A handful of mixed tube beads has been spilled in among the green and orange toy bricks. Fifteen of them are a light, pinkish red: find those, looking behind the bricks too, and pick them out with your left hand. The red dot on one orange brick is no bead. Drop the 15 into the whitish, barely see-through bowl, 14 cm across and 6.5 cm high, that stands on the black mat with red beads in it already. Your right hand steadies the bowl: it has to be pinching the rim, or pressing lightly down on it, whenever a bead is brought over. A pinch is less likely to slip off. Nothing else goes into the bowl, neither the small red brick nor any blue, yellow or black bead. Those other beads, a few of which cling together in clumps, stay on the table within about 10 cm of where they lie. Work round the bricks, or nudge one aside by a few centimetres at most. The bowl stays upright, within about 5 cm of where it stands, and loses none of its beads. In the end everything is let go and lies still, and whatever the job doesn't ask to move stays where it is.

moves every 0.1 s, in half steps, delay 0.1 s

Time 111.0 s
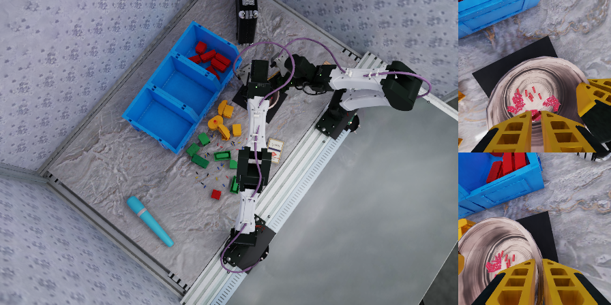C579 R540806383434571526562531572006 L527800368505593538583475549009

L510522505
L507506508
L505498509
L503498508
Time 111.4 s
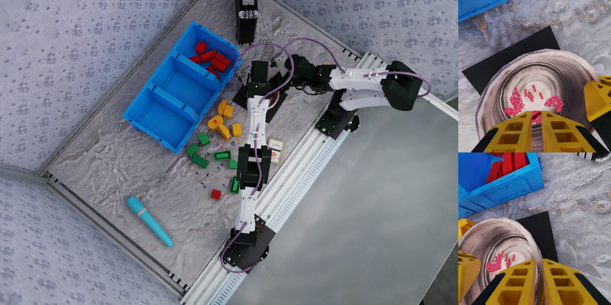C579 R540806383434571526562531572006 L528804368508593535584475548009

L500500506
L499500504
hold
hold
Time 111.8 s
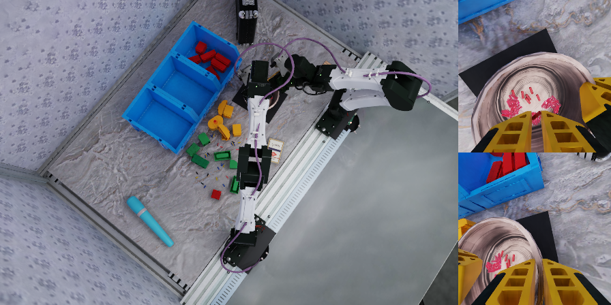C579 R540806383435571526562531572006 L528803369508593536584474548009

hold
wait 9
L499500498498500501514
L497498499498500501508
L495488487498498501505
